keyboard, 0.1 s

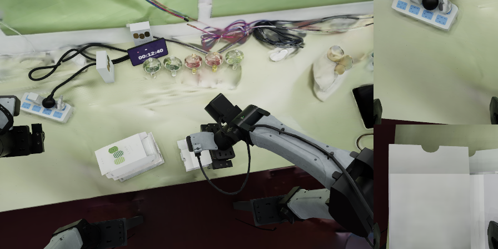R 64 730 148, -41 89 -19, -24 10 97, 94. L -414 558 153, -24 89 38, 97 20 14, 94. Camera 809, 0 95 32, 100 0 0

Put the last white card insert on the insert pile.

R> d5 r12 s3 k1
